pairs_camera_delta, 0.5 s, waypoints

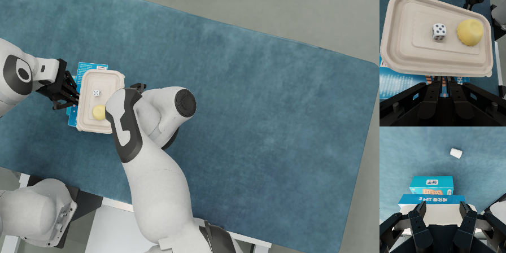R -194 -57 1258, -56 0 83, -11 99 -7, 62. L -344 -83 1271, 51 35 78, -11 93 -35, 8. Camera 1400, -1 -8 -100

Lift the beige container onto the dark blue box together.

R: position x=-73 y=-30 z=+18 rotation rx=-0.5 ry=-0.3 rz=+0.9 grip=+1 | L: position x=-46 y=-23 z=+5 rotation rx=+0.3 ry=+3.1 rz=-0.2 grip=+1
